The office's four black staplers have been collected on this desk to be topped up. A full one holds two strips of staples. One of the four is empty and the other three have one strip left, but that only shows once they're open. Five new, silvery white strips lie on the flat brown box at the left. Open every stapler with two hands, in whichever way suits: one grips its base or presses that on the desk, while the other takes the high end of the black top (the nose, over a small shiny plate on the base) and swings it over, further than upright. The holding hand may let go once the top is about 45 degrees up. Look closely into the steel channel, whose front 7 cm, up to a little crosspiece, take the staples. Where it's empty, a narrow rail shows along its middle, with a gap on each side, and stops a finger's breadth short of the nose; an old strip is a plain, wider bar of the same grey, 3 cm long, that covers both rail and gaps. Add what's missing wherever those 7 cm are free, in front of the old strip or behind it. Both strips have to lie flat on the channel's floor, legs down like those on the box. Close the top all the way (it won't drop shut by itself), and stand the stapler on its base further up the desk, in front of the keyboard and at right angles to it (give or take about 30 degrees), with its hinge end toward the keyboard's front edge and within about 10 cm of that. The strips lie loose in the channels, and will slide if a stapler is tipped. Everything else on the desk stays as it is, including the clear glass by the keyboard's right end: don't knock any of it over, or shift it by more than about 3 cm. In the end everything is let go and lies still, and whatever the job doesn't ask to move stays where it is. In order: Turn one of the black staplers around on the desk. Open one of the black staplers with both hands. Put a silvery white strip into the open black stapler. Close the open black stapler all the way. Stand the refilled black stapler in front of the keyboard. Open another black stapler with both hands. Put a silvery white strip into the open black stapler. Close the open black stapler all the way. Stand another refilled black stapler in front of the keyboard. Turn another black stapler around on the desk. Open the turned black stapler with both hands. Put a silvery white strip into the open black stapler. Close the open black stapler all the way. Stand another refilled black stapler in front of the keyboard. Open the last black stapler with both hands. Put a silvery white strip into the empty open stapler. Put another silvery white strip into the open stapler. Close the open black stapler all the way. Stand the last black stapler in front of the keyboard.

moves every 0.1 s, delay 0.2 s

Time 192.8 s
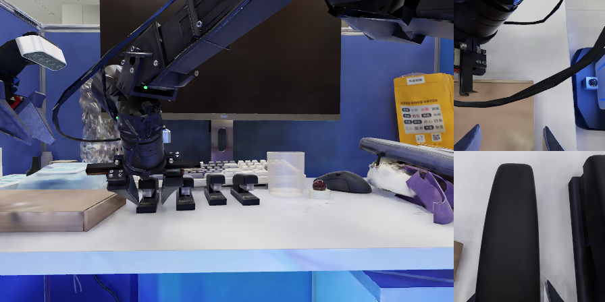C502 R465529376489577563598499519040 L439502347571571502503499400046

R501464493
R500452492
R506453481
R512460469
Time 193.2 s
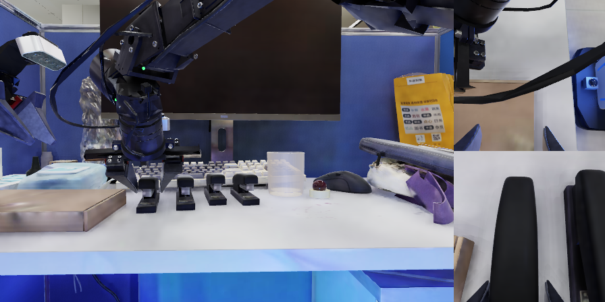C502 R464519374488577562598499520040 L439502347571571502503499400046

R517468462500501500508
R519474460501501501508
R523480460502502501508
R525483461503502502505
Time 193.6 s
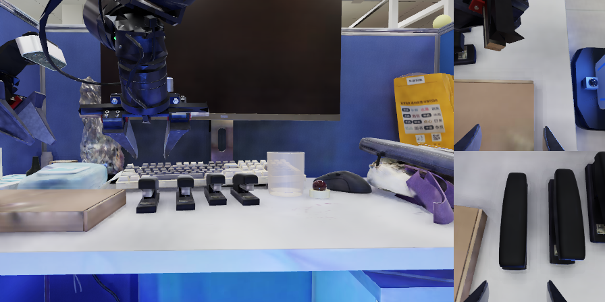C502 R471507359488579561598498521047 L439502347571571502503499400046

R520488469502502502506
R515491478502502502505
R509495490
R504496498
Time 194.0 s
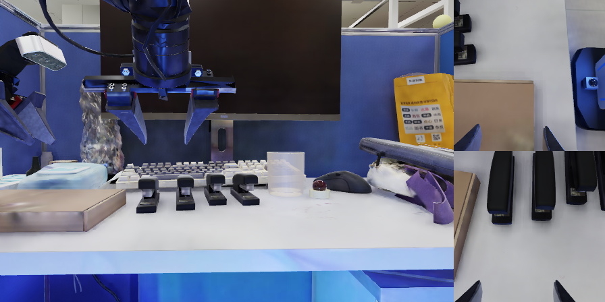C502 R479503346488578562598499521055 L439502347571571502503499400046

R501497502
R501498501
R502498501
R501498501
